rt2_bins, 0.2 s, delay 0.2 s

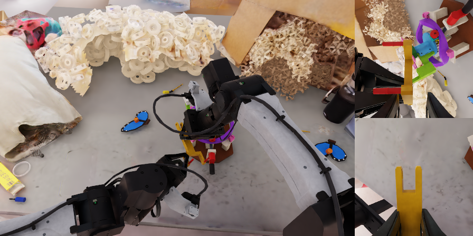R 297 11 226, 9 53 -84, 44 -78 -44, 21. L 219 15 224, 83 -44 -36, -15 44 -89, 28. Camera -66 -12 752, 62 8 -78, 13 -99 0

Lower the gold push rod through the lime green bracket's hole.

0 128 128 128 128 128 128 255 129 128 128 128 128 128 185
